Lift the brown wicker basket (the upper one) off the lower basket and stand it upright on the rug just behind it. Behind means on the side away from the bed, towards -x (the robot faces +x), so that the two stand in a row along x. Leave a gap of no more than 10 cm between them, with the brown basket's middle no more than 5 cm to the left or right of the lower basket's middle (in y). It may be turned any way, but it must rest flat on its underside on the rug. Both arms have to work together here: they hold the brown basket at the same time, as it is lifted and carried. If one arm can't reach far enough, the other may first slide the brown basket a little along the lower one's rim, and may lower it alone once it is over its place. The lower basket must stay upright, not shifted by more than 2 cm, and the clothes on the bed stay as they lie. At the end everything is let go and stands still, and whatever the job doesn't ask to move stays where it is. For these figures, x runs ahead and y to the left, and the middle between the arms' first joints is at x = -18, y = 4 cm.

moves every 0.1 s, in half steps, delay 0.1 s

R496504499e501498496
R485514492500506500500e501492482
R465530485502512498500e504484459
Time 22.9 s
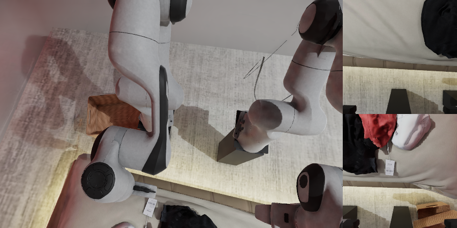C569 R462680248501600497402501519079e483597363 L585682226500600500401500517079e606597340

R440552479502520498500e503476431
R415578475503528495500e498468401
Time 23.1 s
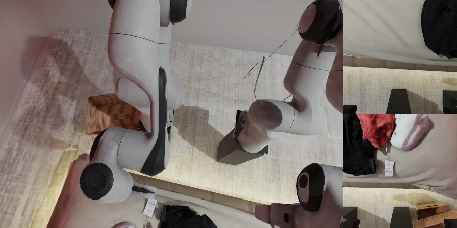C569 R459682247501600496402501522079e484596360 L585682226500600500401500517078e606597340

R393602475505534493500e488464372
R374624482505540493500e472464349
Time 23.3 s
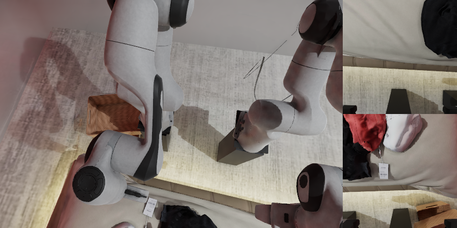C569 R452688245501600496404502529079e484593354 L585682226500600500401500517078e606597340

R357644493505544493500e453470331
R344662511507548491500e428482319
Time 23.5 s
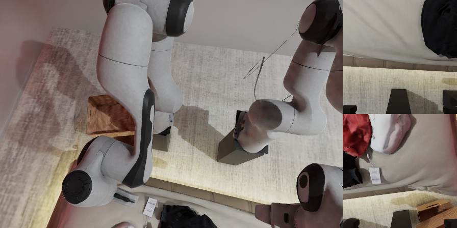C569 R442696245501600497408503540079e482591344 L585682226500600500401500517078e606597340

R336680537507552491500e401498315
R332694561507556493500e374516320
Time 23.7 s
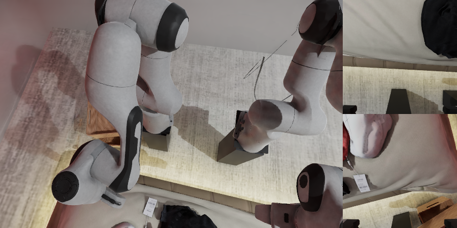C569 R430708247503600498415504552079e477590332 L585682226500600500401500517078e606597340

R336704589507558493500e347536330
R385652567507540495500e381536377
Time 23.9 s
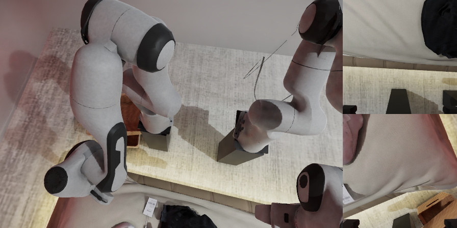C569 R418722254504600498424504565079e469591321 L585682226500600500401500517078e606597340

R396656586507540495500e367552392
R408662606508544497500e350570411
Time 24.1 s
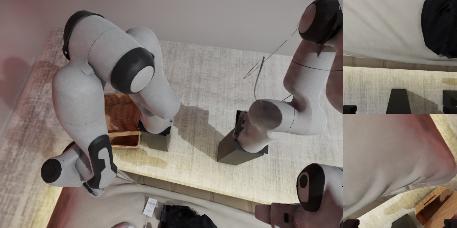C569 R409733261505600501431503573079e459594313 L585682226500600500401500517078e606597340

R415682639508550497500e328590426
R431698673510554496500e309614446
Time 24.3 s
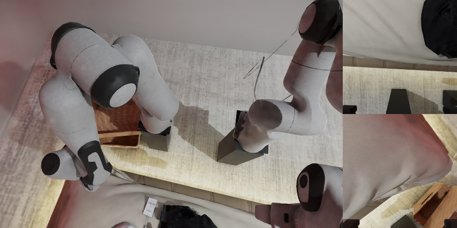C569 R402744271505600501441502581079e449599308 L585682226500600500401500517078e606597340

R458652626508538497500e352594463
R478648627508538497500e353606483
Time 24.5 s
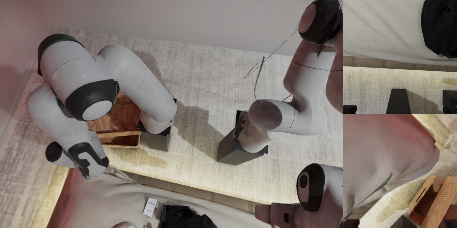C569 R398757285507600504452500588079e438605305 L585682226500600500401500517078e606597340

R496644628506538499500e360614500
R513646646508542499500e359628521
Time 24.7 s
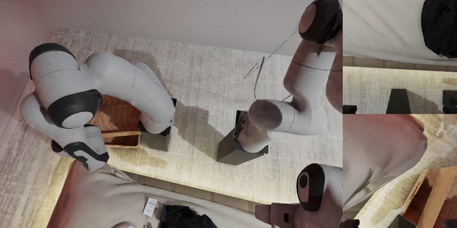C569 R397765294507600505460498592079e428612305 L585682226500600500401500517078e606597340

R533646657510542498500e362638536
R546636649510540498500e374638549
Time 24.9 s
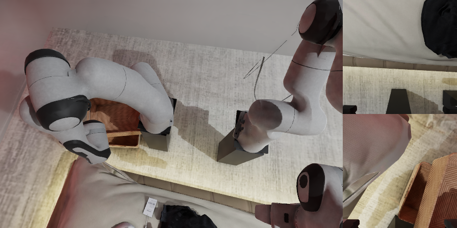C569 R399775306508599507471496595079e419620307 L585682226500600500401500517078e606597340

R553620627508536499500e395630553
R552598599506530499500e419614550
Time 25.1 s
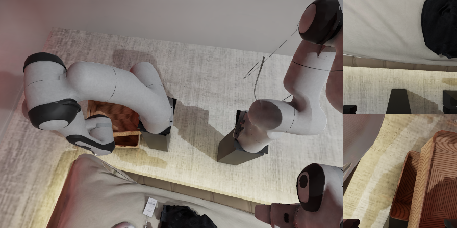C569 R402782315510599508478494597079e412627310 L585682226500600500401500517078e606597340

R544576570504520499500e442592542
R531552540502512500500e462564528
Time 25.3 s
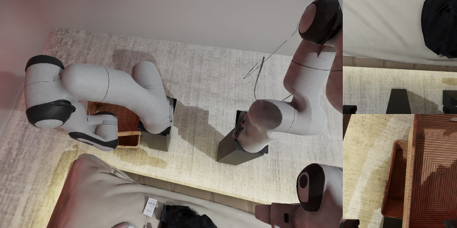C569 R408790325511599510487492599079e406636314 L585682226500600500401500517078e606597340

R515530518500506502500e478538516
R505516503
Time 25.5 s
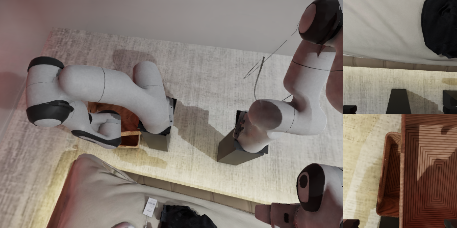C569 R410793327512599510489491599079e404639315 L585682226500600500401500517078e606597340

R499508496
R499504496
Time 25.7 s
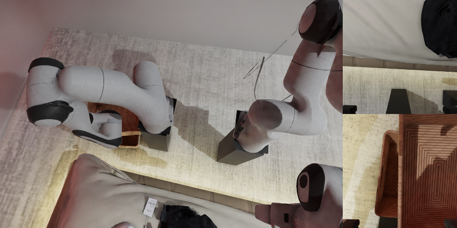C569 R409793327512599510489491599079e403640316 L585682226500600500401500517078e606597340

R499504496
R502504498
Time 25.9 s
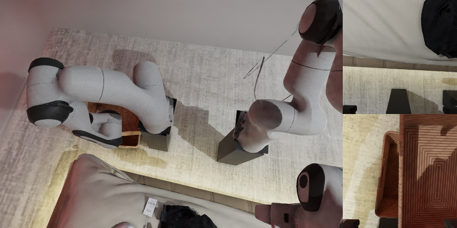C569 R409793327511599510489491599079e403640316 L585682226500600500401500517078e606597340

R502504498
R502504500
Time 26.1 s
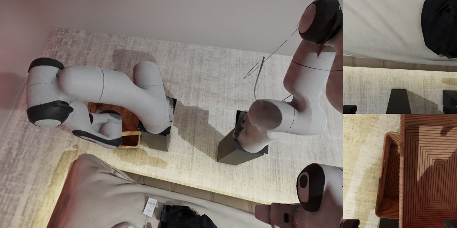C569 R409793327511599510489491599079e403641316 L585682226500600500401500517078e606597340

R502504502
hold
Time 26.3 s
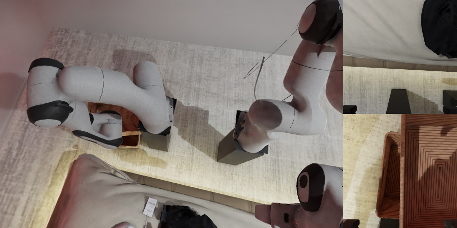C569 R409793327511599510490491599079e403641316 L585682226500600500401500517078e606597340

hold
hold
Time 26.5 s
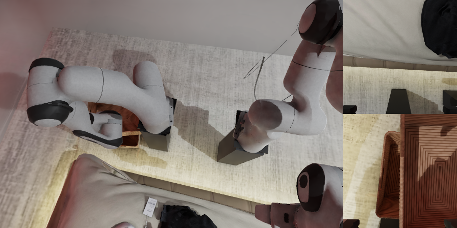C569 R410794327511599510490492599079e403641316 L585682226500600500401500517078e606597340

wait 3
L496502501e502500500
L486504502500506500500e505498495
L468510505500512500500e513496490
L445516509502522500500e519494481
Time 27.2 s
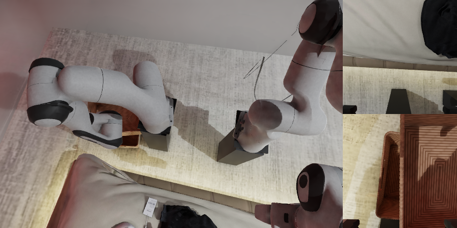C569 R409794327511599509490492599079e403641316 L584682227500600500402500518078e606597340

L421524515502532500500e526490472
L402534522504540499500e530486459
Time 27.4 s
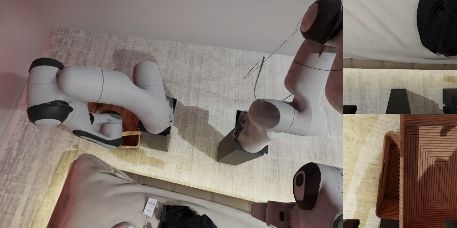C569 R409794327511599509490492599079e403641316 L579682227500600500403500524078e608597339

L385542531504548499500e531484451
L373550545506554497500e529482443
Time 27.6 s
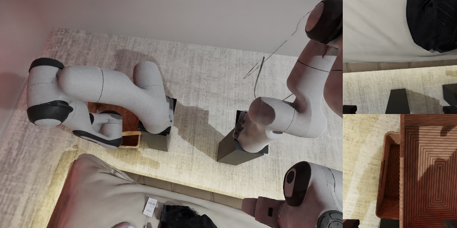C569 R409794327511599509490492599079e403641316 L571684229500600500406500535078e610596336

L364556560506560497500e526482435
L358560577506566497500e521482430
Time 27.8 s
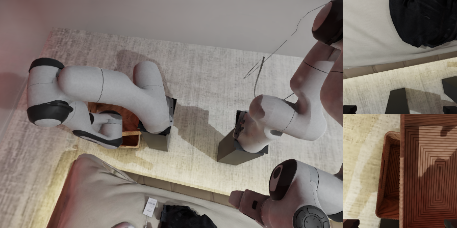C569 R409794327511599510490492599079e403641316 L561687233501600502412500548078e613595332

L355562594506570497500e515482427
L356564614506574497500e506482424
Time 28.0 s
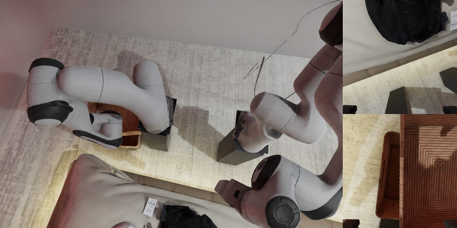C569 R409794327511599510490492599079e403641316 L550691239502600502421500562078e615594327

L361568632505578495500e496484424
L370570650505580495500e484484424
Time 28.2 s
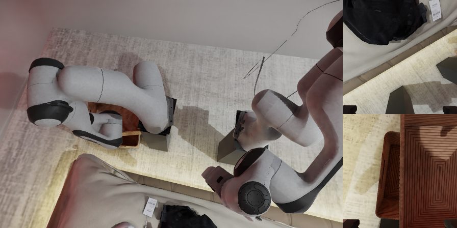C569 R409794327511599510490492599079e403641316 L538695249503600503435500576078e615593322

L383572667505582495500e474486427
L400574682503584493500e463486433
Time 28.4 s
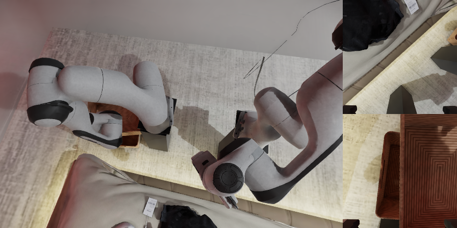C569 R409794327511599510490492599079e403641316 L529699261505600503452499588078e614592317

L418574695503586493500e454488441
L439574702503588493500e445490450
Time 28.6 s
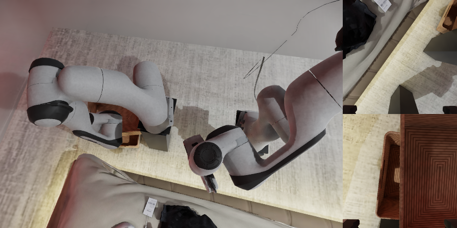C569 R409794327511599510490492599079e403641316 L521704276507600503471499596078e612591312

L462574707503588493500e439492461
L484572705503586493500e437494474
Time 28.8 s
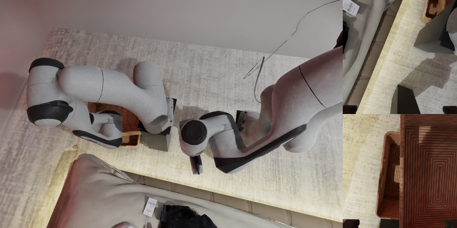C569 R409794327511599510490492599079e403641316 L517709292509600502493499600078e609590309

L506572702501584492500e435496484
L527570694501582492500e435498496
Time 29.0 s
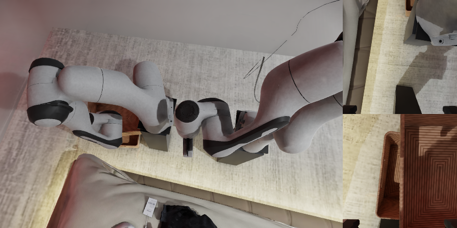C569 R409794327511599510490492599079e403641316 L516713308511599500515498599078e605590307

L544568683501580492500e436500506
L558564669499576494500e442500515
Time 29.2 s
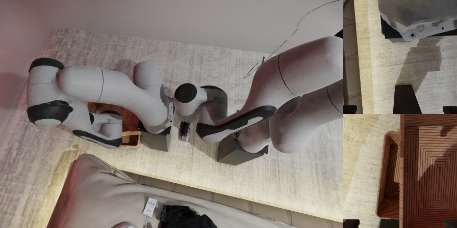C569 R409794327511599510490492599079e403641316 L518718323512599498535498594078e601590307

L569562655499572494500e447502523
L577558638499568494500e454504528
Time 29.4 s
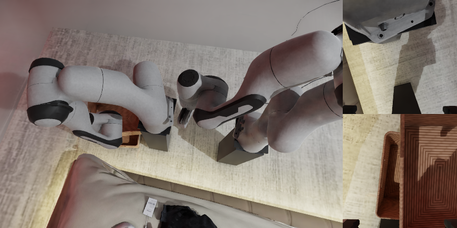C569 R409794327511599510490492599079e403641316 L523721336513599495551497586078e597590308

L582554619499564494500e459504533
L581548600499558496500e467504534
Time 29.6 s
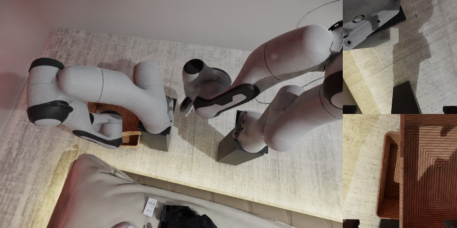C569 R409794327511599510490492599079e403641316 L529725346513599493565497576078e594590310

L578544583499552496500e473504533
L572538567499544496500e479504532
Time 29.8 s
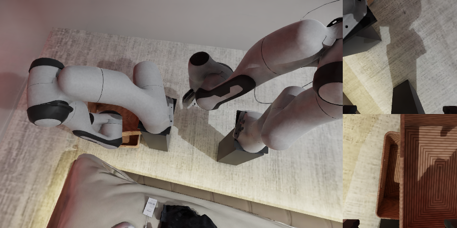C569 R409794327511599510490492599079e403641316 L535728354513599491574496567078e592590312

L561532551499538496500e482504527
L548526535500530498500e487504522
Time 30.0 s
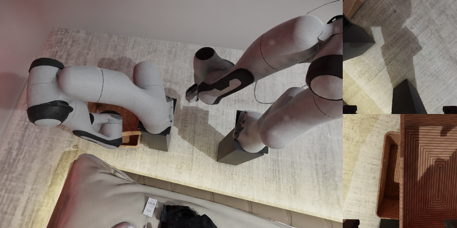C569 R409794327511599510490492599079e403641316 L540730359513599489581496559078e591591314

L534520521500520498500e490502516
L519516507500512498500e492502511
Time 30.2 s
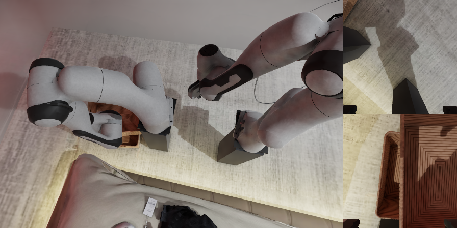C569 R409794327511599510490492599079e403641316 L542731361513598488584496554078e591591316

L512512500500508500500
L506510497
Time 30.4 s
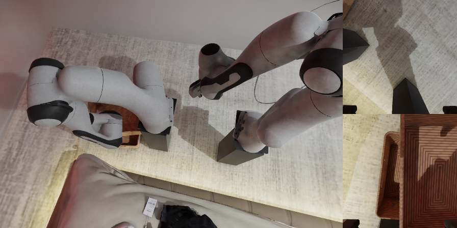C569 R409794327511599510490492599079e403641316 L543731362513598488585496553078e590591316

L505508495
L505508495
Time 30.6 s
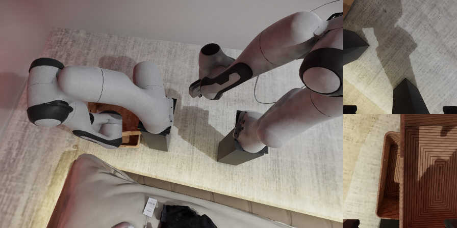C569 R409794327511599510490492599079e403641316 L543731362513598488585496553078e590591316

L507508495
L505508495
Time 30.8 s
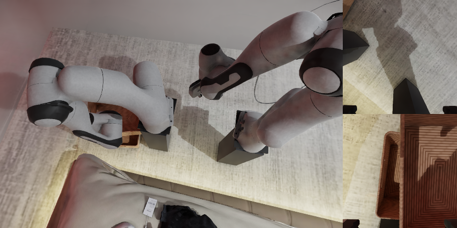C569 R409794327511599510490492599079e403641316 L543732361512598488585496552078e590591316

L506506497
L502504500
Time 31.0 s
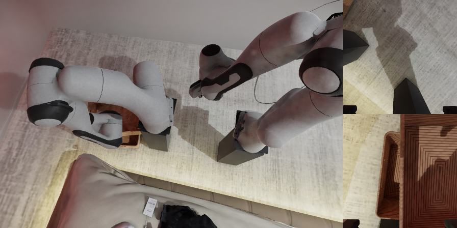C569 R409794327511599510490492599079e403641316 L544732361512598488586496552078e590591316

hold
hold
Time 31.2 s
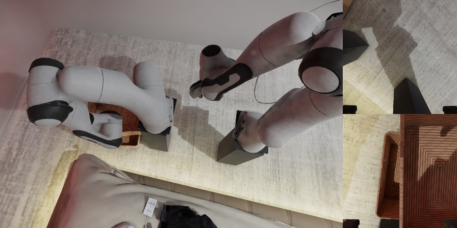C569 R409794327511599510490492599079e403641316 L544732361512598488586496551078e590591316

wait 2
R502516502502502498492 L483506509498502500500
R503534506502502498492 L468516517496506501500
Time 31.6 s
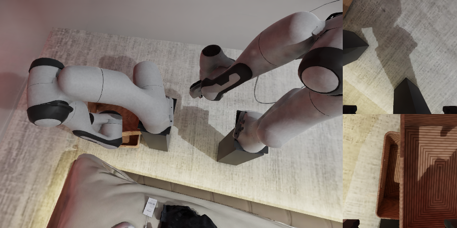C569 R409794327511599510490492599071e403641316 L544733361512599488586496551078e590591317

R507564507 L448528527494508499500
R508592509500502500505 L431540537492510499500
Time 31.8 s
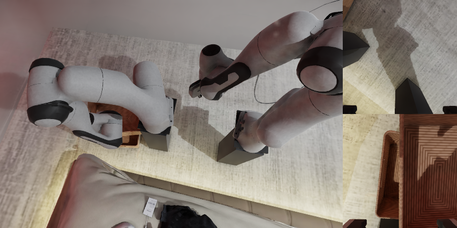C569 R410795327511599510490491599069e402643316 L542733362511599487587497549078e587592319

R506590509 L436538533491508497500
R504596510 L429546536491510497500
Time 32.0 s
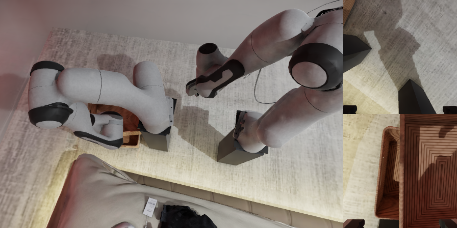C569 R411800328513599510490491599069e400648316 L538735365510598485589498546078e583593322

R504598512 L423550539489510498500
R499580508 L436540531492508499500
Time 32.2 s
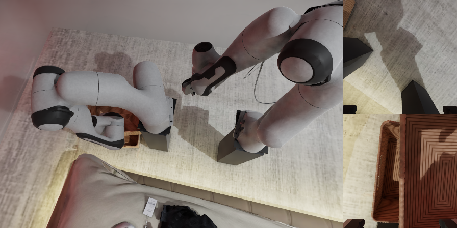C569 R412805328513599511490491599069e399654316 L533738367510598483590499544078e579595327

R499568506 L430542533492510499494
R497556505 L427544536489510498494
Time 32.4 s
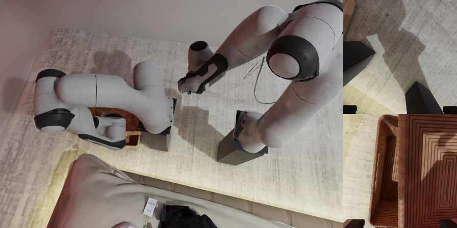C569 R412810329513599511490490599069e398659316 L529741369509598481591500541073e574598330

R496542503 L438534530491508497500
R494532501 L432538533489510498500
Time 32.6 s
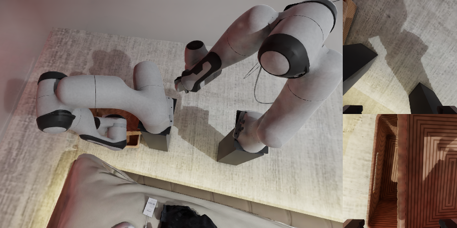C569 R412812329513599511490490599069e397661316 L525744372508598480592501539070e571600334

R494526501 L426542534489512498500
R496520501 L440534528489510498500
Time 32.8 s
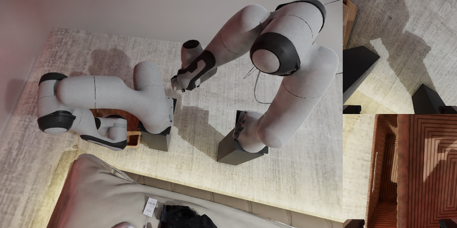C569 R412813329513599511490490599069e397662316 L521746374507597478593501536070e567603337

R496518501 L432538531489510498500
R496516501 L428540534488512498500
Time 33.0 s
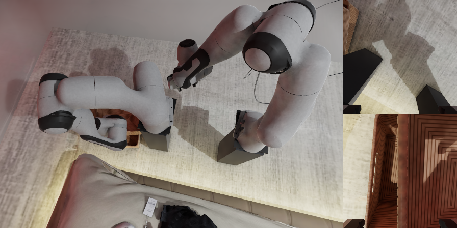C569 R412813329513599511490490599069e397663316 L517749376506597476594502533070e564606339

R496516501 L440532530489510498500
R498514498 L432536533488510498500
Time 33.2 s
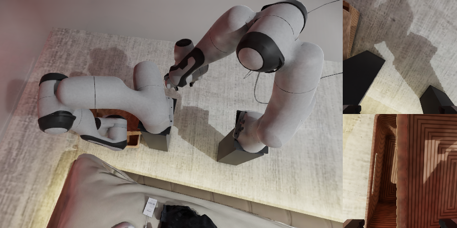C569 R412814330512599511491490599069e397664317 L512751378505597475595503530070e561609342

R500512498 L429540538488512498500
R501508496 L440532530489508498500
